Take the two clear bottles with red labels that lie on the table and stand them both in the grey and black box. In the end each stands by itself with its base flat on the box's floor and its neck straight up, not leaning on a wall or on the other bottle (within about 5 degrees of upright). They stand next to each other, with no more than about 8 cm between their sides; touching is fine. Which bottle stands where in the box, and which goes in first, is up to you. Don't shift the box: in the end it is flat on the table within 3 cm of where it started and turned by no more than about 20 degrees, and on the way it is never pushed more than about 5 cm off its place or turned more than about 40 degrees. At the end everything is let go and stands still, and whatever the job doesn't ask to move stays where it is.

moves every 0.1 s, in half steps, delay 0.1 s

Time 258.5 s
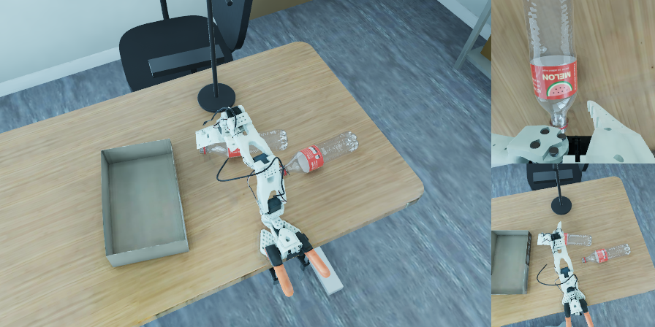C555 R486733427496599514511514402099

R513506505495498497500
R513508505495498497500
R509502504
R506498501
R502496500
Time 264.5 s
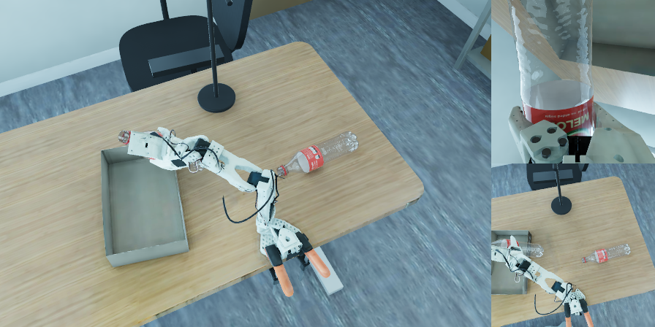C555 R439703399423557529490534407067

R459476463492492537490
R454486464489492534490
R454496466485494534490
R454504466483494533490
R457520469482494529490
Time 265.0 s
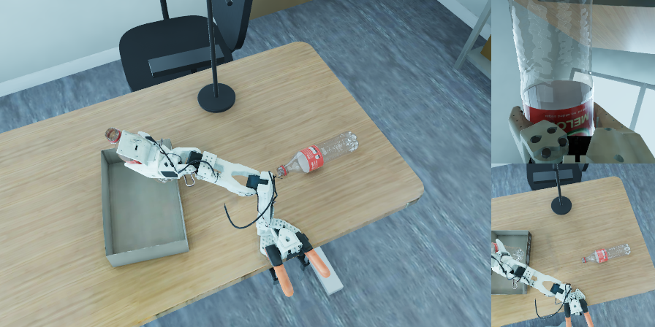C555 R428696391406528522484522404067

R461522471482494529490
R469530473483494525490
R473534472483492523490
R482542480487494516490
R491542486490496508490
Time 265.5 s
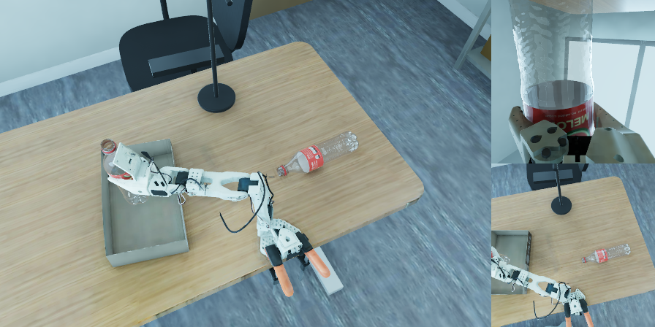C555 R419703385401505514486503401067

R496536489493496505490
R496524489495496505490
R498522491495498503490
R499520494
R501518494
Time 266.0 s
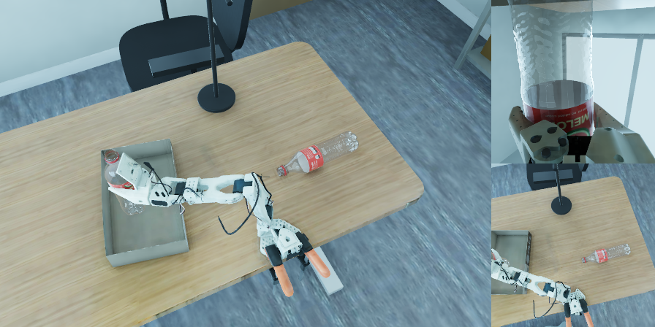C555 R419709384401502513487501401067

R501516494
R499516494
R499516494
R501510496
R501506496
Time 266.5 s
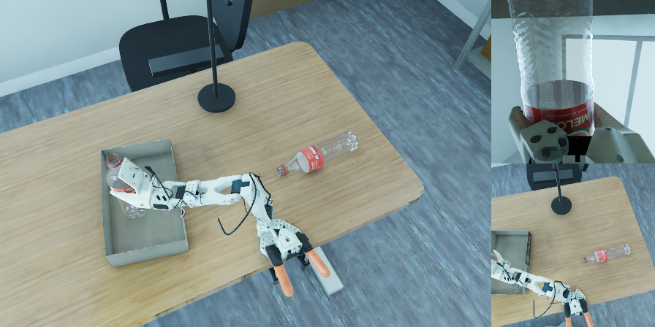C555 R419713384401502513487500401067

R499502494
R499502494
R499502494
R501498496
R501498496
R499500494
R499500496
R501500496
R499498494
R499498494
R501498496
R499500494
R499500494498498502533
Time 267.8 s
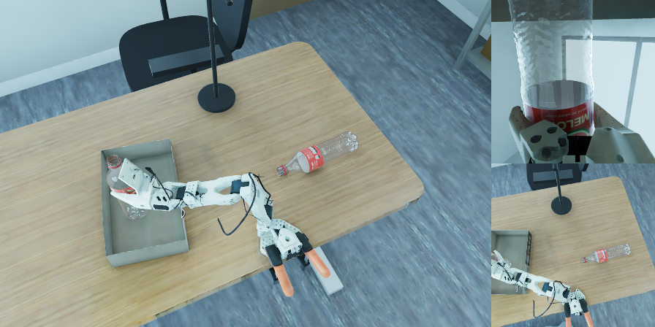C555 R419714384401503513488500401067

R499500494498498502533
R499500494498498502529
R501498496498498502511
R501498496
R499500496
